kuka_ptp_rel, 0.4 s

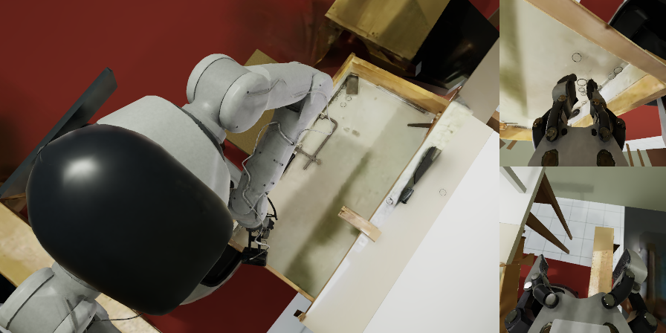R joints -89 -74 91 -126 -74 0 62, 461 -247 302, 82 12 -57, 16 -99 2, 120. L joints 63 -49 -4 -115 74 23 -70, 178 126 60, 23 -3 -97, -84 -50 -18, 17. Camera 220 23 1371, -13 17 -98, 79 61 0

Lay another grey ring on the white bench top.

L: PTP_REL {A1 -7.77, A2 8.85, A3 -7.79, A4 -12.72, A5 -9.94, A6 -5.47, A7 -8.98}
L: GRIP(15.4)
